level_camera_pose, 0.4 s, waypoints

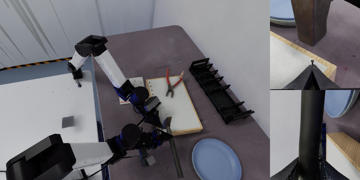R 138 587 177, 97 20 16, -21 98 4, 21. L 118 657 248, 67 36 -65, -69 0 -72, 0. Camera 719, 0 82 57, 100 0 0
R535647294597520516479598504021 L530664312567536435431500428000

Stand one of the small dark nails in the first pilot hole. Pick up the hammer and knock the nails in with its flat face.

R535647294597520516479598504000 L530665312567538436431500427000
